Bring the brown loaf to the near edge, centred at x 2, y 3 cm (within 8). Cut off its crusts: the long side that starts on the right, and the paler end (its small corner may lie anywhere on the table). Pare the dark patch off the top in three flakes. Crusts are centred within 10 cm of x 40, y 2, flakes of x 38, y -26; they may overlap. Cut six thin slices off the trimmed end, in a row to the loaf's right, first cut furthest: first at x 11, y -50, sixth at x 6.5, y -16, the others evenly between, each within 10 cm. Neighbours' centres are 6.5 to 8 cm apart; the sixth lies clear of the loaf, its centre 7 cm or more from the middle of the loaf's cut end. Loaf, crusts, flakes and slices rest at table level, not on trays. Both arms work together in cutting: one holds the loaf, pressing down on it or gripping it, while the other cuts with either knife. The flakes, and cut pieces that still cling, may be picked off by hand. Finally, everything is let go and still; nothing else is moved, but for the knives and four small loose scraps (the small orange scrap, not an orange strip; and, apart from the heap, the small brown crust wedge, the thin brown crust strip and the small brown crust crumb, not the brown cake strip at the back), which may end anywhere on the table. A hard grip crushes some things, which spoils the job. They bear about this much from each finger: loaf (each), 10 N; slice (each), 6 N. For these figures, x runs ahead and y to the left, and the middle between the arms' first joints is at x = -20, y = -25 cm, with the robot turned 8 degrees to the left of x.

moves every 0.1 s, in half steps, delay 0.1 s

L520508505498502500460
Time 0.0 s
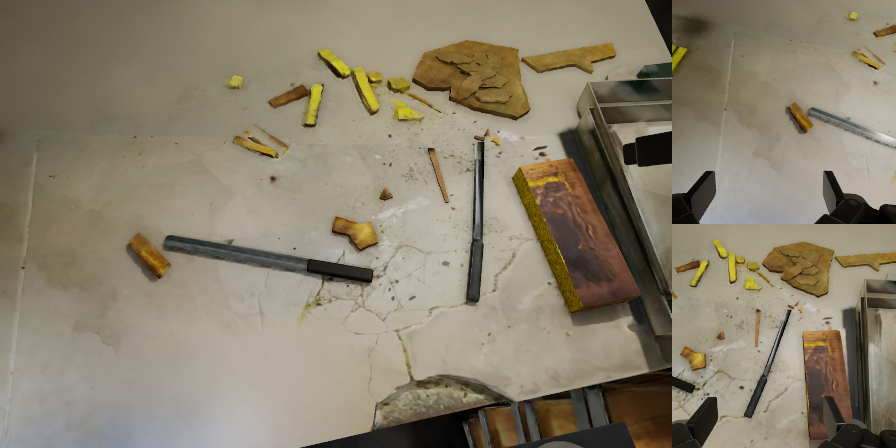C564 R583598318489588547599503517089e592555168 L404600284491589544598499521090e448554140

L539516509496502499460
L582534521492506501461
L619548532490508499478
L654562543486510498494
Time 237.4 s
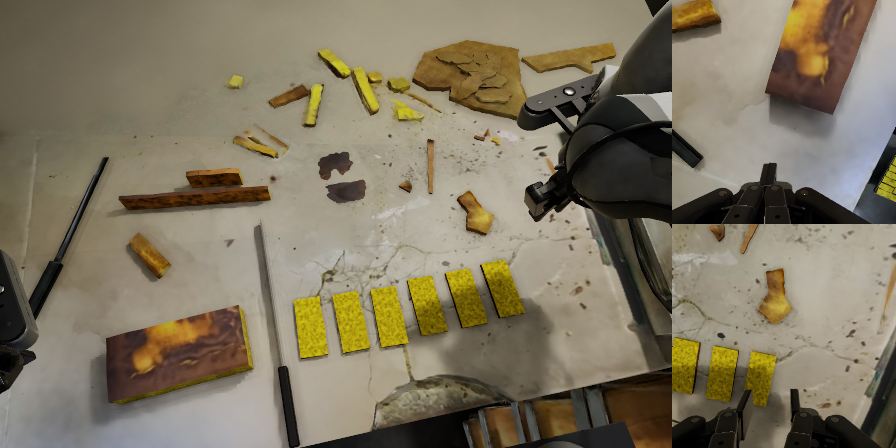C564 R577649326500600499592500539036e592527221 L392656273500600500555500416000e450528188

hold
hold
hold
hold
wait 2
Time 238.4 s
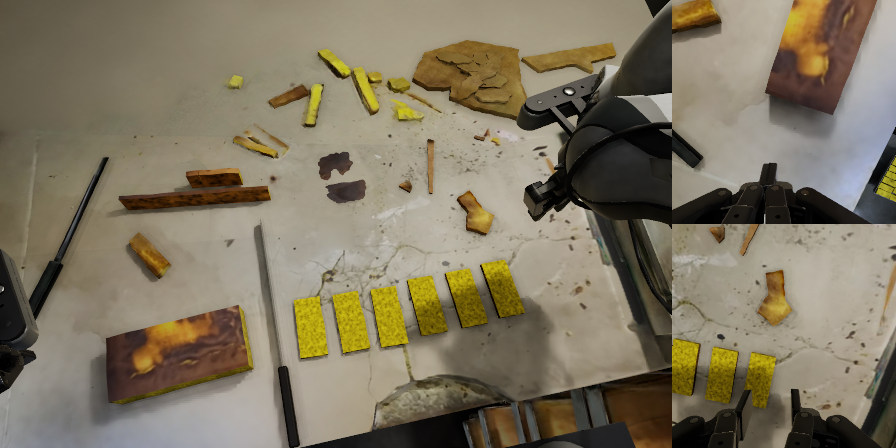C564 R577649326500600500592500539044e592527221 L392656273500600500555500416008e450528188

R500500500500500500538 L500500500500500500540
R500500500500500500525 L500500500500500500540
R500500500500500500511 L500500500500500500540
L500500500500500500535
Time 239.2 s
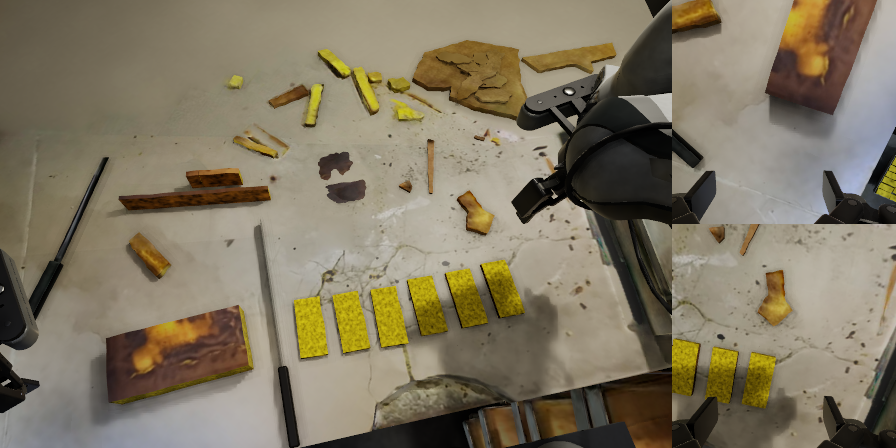C564 R577649326500600500592500539089e592527221 L392656273500600500555500416089e450528188

hold
hold
hold
hold
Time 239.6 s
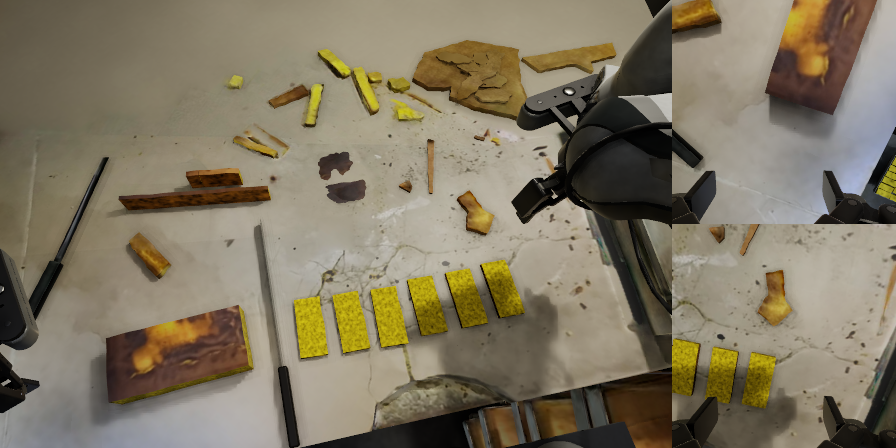C564 R577649326500600500592500539089e592527221 L392656273500600500555500416089e450528188

hold
hold
hold
hold
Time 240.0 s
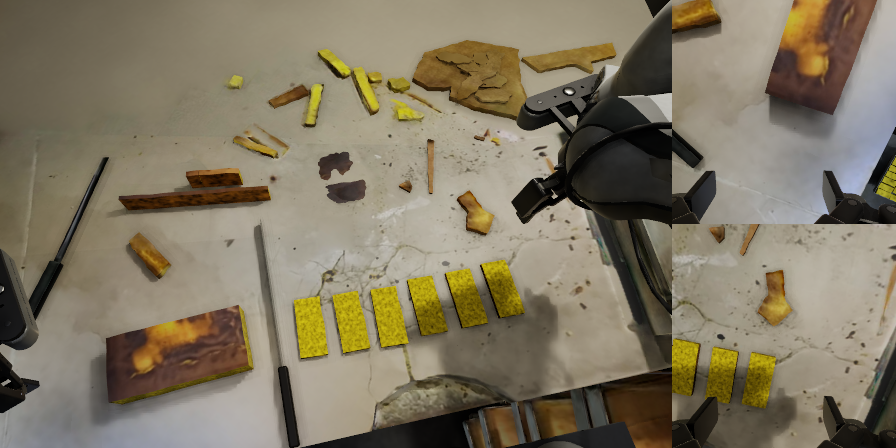C564 R577649326500600500592500539089e592527221 L392656273500600500555500416089e450528188

hold
hold
hold
hold
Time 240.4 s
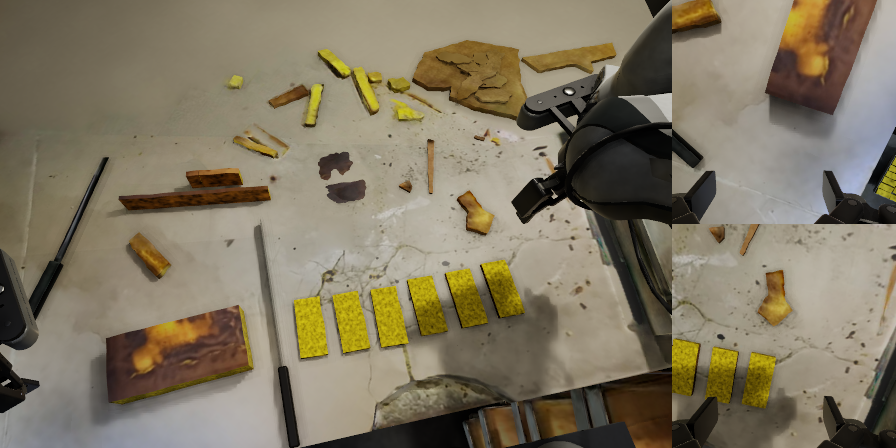C564 R577649326500600500592500539089e592527221 L392656273500600500555500416089e450528188

done
